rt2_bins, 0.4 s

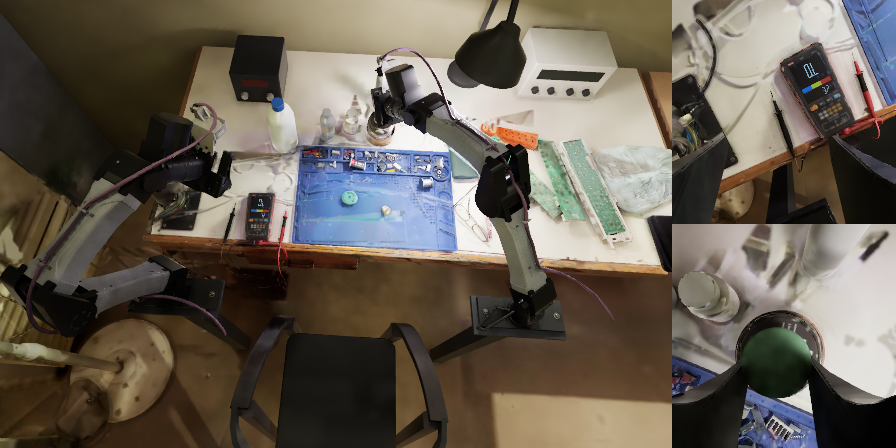R 524 -73 107, 70 30 -65, 40 -92 1, 43. L 224 324 212, 61 -28 -74, -42 -91 0, 75. Camera -238 25 984, 42 2 -91, 6 -100 1

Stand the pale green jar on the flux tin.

0 128 128 132 129 126 128 41 128 128 128 128 128 128 36
